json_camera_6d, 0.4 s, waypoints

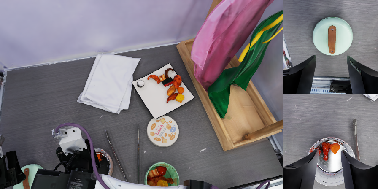R -191 199 604, -24 -32 92, 95 -26 16, 44. L -431 278 605, -8 16 98, 96 -24 11, 57. Camera 769, 0 -43 -90
{"right": {"position": [-0.191, 0.199, 0.604], "rotation": [-0.186, -0.911, -0.369, 0.952, -0.260, 0.161], "gripper": 0.044}, "left": {"position": [-0.431, 0.278, 0.605], "rotation": [-0.255, -0.957, 0.136, 0.964, -0.241, 0.114], "gripper": 0.057}}

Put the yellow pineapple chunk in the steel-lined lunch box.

{"right": {"position": [-0.056, 0.106, 0.619], "rotation": [-0.226, -0.790, -0.570, 0.929, -0.350, 0.117], "gripper": 0.053}, "left": {"position": [-0.431, 0.278, 0.605], "rotation": [-0.255, -0.957, 0.136, 0.964, -0.240, 0.115], "gripper": 0.058}}
